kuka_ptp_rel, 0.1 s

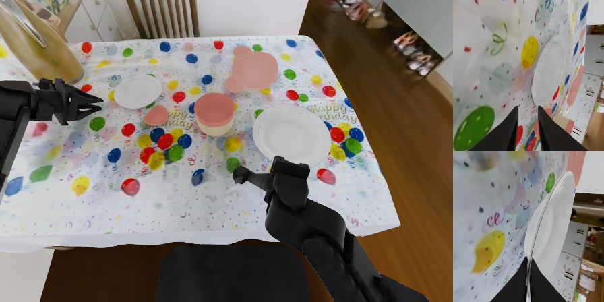R joints 7 10 34 -126 52 41 72, 426 -114 48, 81 -25 -53, 52 -14 85, 2. L joints 24 -41 -8 71 98 26 -62, 623 392 43, 53 -57 -62, 44 -44 78, 22. Torso joints 100. Base. Camera 215 25 473, 50 0 -86, 0 -100 0

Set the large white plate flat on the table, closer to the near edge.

R: PTP_REL {A1 0.02, A2 0.00, A3 0.00, A4 -0.31, A5 0.04, A6 -0.11, A7 0.00}
R: GRIP(0.0)
L: GRIP(23.9)
